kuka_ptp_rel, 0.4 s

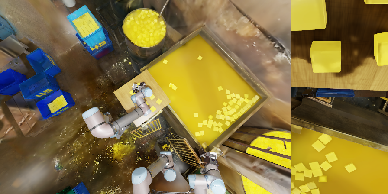R joints 44 -127 110 -94 -69 -40, 375 -409 1071, 49 0 -87, 2 100 1, 88. L joints 67 -83 110 -109 -56 -101, 541 428 825, 12 57 -82, -97 24 3, 87. Camera 323 160 2077, 13 9 -99, 57 -82 0

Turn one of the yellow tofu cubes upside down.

L: PTP_REL {A1 0.11, A2 -0.05, A3 0.06, A4 -0.26, A5 -0.22, A6 0.13}
